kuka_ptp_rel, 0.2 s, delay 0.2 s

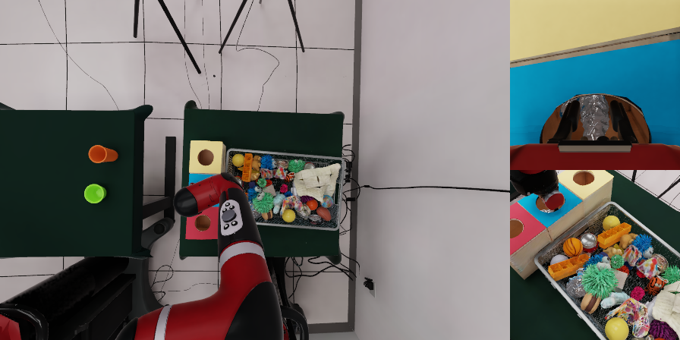R joints 0 -33 9 94 -19 28 136, 586 212 105, 7 -2 -100, -24 -97 0, 32. Camera 656 29 1036, 0 -2 -100, -2 -100 2

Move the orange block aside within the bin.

PTP_REL {A1 -0.02, A2 -0.03, A3 -0.01, A4 0.11, A5 -0.03, A6 -0.21, A7 0.04}
GRIP(38.8)
